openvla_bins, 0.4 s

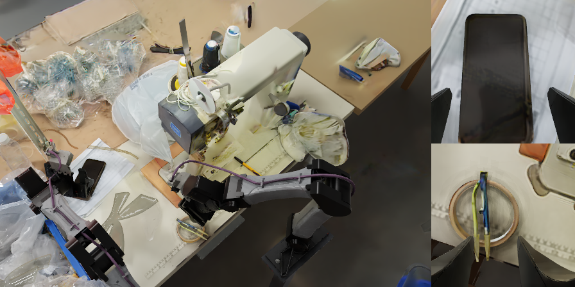R -61 216 1250, -55 24 80, 47 -70 53, 39. L -453 116 1352, 28 -45 85, 96 18 -22, 86. Camera 1255, 0 -55 -84

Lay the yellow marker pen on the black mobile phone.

160 114 140 136 123 139 131 128 128 128 127 128 128 255
